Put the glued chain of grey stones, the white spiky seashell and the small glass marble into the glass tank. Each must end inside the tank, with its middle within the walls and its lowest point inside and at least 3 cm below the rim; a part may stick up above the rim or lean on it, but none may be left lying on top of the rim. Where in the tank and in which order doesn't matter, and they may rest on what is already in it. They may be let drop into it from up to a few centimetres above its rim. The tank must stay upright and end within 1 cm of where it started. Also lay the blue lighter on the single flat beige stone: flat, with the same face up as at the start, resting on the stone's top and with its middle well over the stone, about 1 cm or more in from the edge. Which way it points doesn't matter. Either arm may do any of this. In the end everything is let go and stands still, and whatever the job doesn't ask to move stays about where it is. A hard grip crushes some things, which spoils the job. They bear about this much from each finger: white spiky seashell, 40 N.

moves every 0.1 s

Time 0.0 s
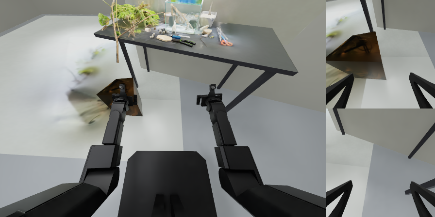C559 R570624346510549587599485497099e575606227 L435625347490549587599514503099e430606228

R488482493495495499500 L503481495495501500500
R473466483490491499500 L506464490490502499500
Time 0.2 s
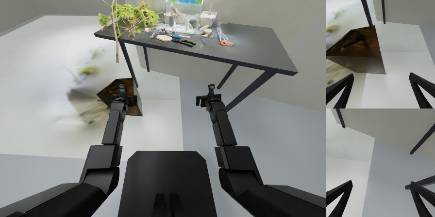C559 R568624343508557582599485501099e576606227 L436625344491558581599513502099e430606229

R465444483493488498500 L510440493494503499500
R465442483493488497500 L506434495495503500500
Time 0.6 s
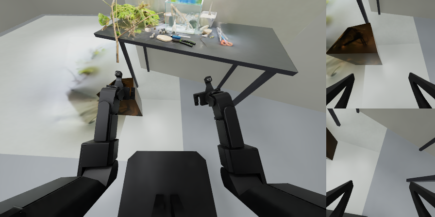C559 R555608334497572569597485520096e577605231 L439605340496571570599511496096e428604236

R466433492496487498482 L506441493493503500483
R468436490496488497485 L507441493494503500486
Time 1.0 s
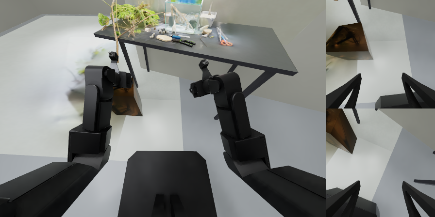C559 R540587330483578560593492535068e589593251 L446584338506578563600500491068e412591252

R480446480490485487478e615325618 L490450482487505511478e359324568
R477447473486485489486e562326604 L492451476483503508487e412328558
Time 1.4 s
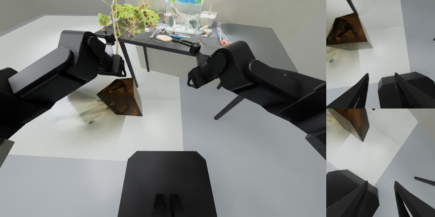C559 R529570321480590539584496553042e609544283 L447566331506590543599501484043e383538272

R478439478490487490495e486385541 L494441486491502506494e491399512
R472443484494486494500 L504449489491504502500
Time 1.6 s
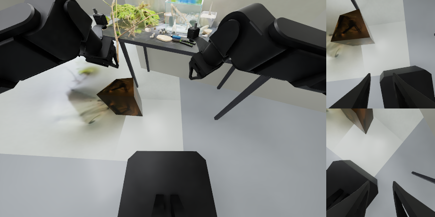C559 R526558317482594530580496560040e608522290 L447554327505593536598502482039e381518274

R466453482491487497500 L506454489490503501500
R464452484492487497500e469436515 L505452492490502500500e508431496
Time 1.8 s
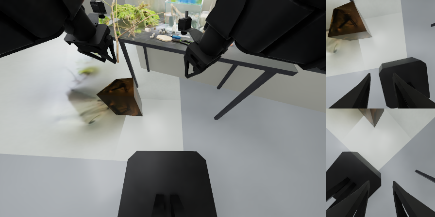C559 R519551311481596518573501568040e603512293 L449546323507596526598499478039e382506274

R479465498499494498500e481454507 L500467502497500501500
R492483507503500499500 L496486509502497502500
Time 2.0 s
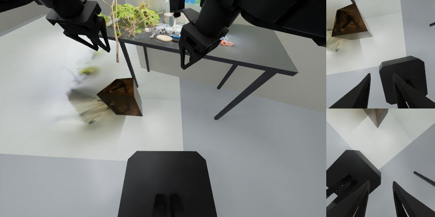C559 R515544311481596519570500571040e600504294 L448539324505596527598501479039e382497272

R498502502 L500507502
R499501501 L502505502
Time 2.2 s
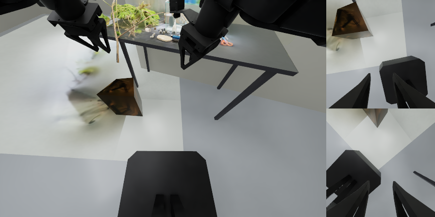C559 R515544311481596519571500571040e600503294 L448539324505596527598501479039e383497272

L501504502
L501503502
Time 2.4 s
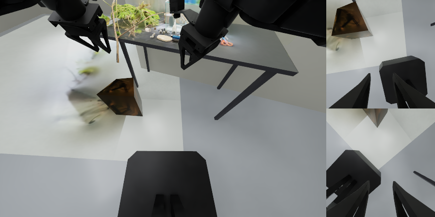C559 R515544311482596519571500571040e599503294 L448540324505596526598501479039e383497273

L501503501
hold
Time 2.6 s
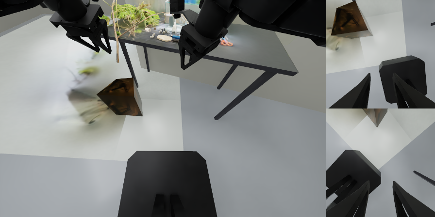C559 R516544311482597519571500570040e599503294 L449540324505597526598501479039e383497273

hold
hold
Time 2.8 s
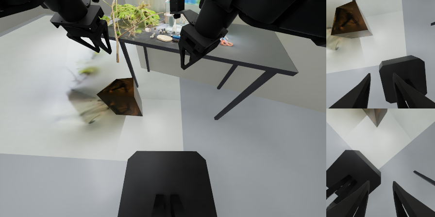C559 R516544311482597519571500570040e599503294 L449540324505597526598501479039e383497273

hold
B505499501
B510499501
B514498500
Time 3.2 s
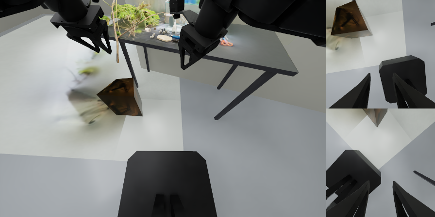C559 R515544311482597518571500570040e599503294 L449540324505597525598501479039e383498273

B518498500
B520497500
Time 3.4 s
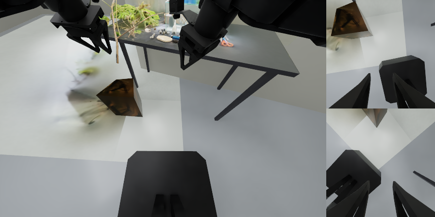C559 R515544311482597518571500570040e599503294 L449540324505597525598501479039e383498273

B520497500
B520497500
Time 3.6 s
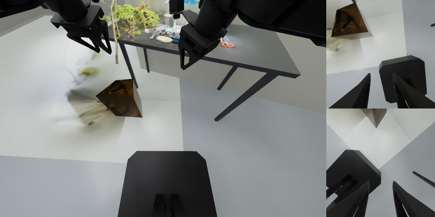C559 R515544311482597518571500570040e599503294 L449540324505597525598501479039e383498273

B520497500
B520497500
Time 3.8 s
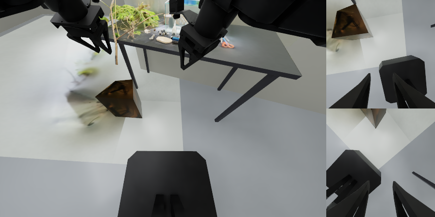C559 R515544311482597518571500570040e599503294 L449540324505597525598501479039e383498273

B520497500
B520497500
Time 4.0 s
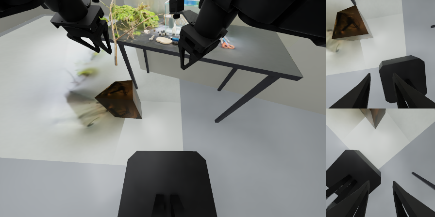C559 R515544311482597518571500570040e599503294 L449540324505597525598501479039e383498273

B520497500
B520497500
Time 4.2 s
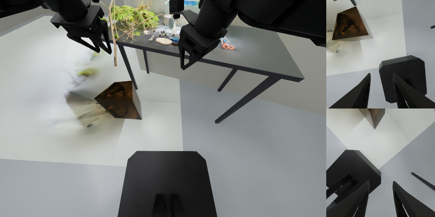C559 R515544311482597518571500570040e599503294 L449540324505597525598501479039e383498273

B520497500
B521497500
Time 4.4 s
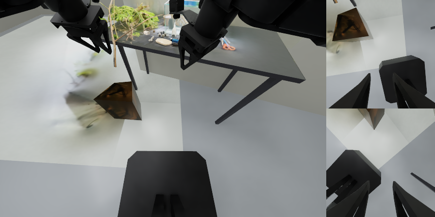C559 R515544311482597519571500570040e599503294 L449540324505597525598501479039e383498273

B521497500
B521498500
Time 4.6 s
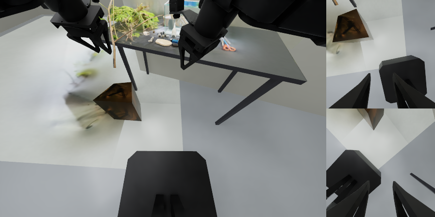C559 R515544311482597519571500570040e599503294 L449540324505597525598501479039e383498273

B520498500
B520497500
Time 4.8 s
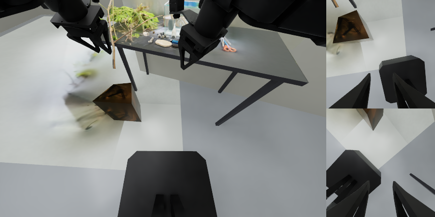C559 R515544311482597519571500570040e599503294 L449540324505597525598501479039e383498273

B520497500
B520497500
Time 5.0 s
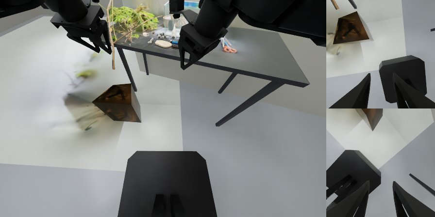C559 R515544311482597519571500570040e599503294 L449540324505597525598501479039e383498273

B520497500
B520497500
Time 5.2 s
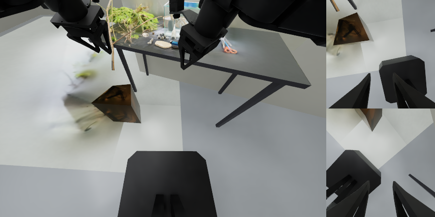C559 R515544311482597519571500570040e599503294 L449540324505597525598501479039e383498273

B520497500
B520497500
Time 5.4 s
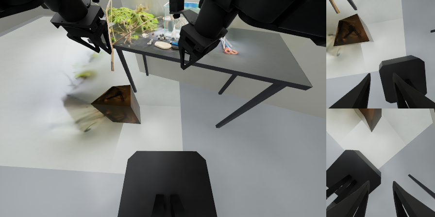C559 R515544311482597519571500570040e599503294 L449540324505597525598501479039e383498273

B520497500
B520497500
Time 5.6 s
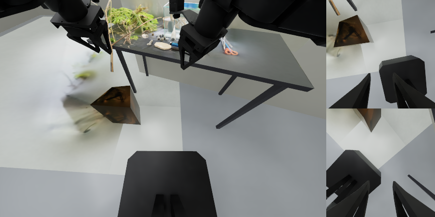C559 R515544311482597519571500570040e599503294 L449540324505597525598501479039e383498273

B520497500
B520497500
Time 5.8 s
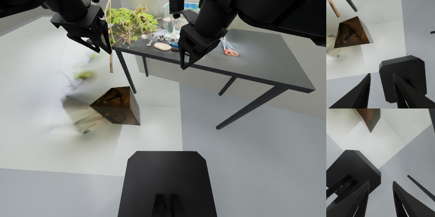C559 R515544311482597519571500570040e599503294 L449540324505597525598501479039e383498273

B520497500
B520497500
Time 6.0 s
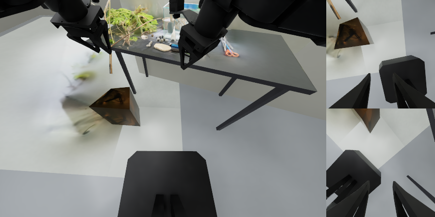C559 R515544311482597519571500570040e599503294 L449540324505597525598501479039e383498273

B520497500
B520497500
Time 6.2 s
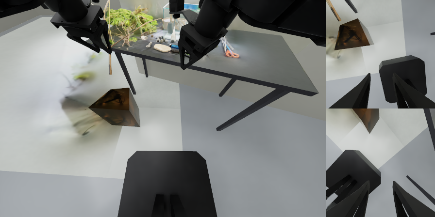C559 R515544311482597519571500570040e599503294 L449540324505597525598501479039e383498273

B520497500
B521498500
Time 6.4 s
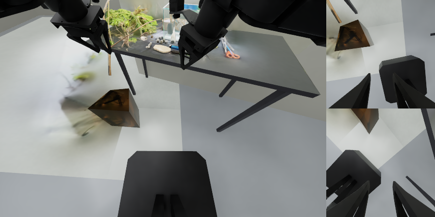C559 R515544311482597519571500570040e599503294 L449540324505597525598501479039e383498273

B521498500
B521498500
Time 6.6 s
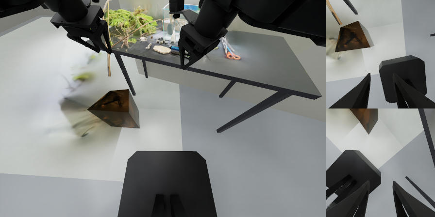C559 R515544311482597519571500570040e599503294 L449540324505597525598501479039e383498273

B520497500
B520497500
